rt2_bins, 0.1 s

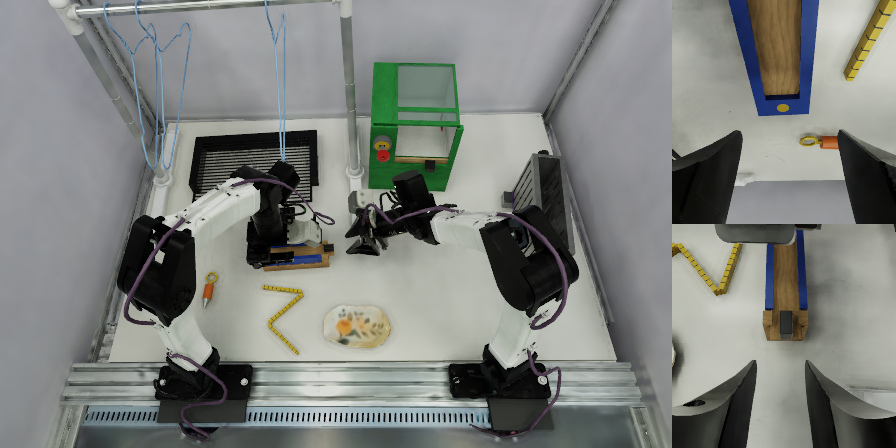R 293 -5 89, -5 93 -36, 100 5 -1, 37. L 281 201 82, -2 2 -100, -100 -4 2, 79. Camera -174 -13 980, 50 4 -87, 0 -100 -4

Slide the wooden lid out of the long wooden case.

0 129 129 126 126 129 127 151 128 128 126 128 128 128 23
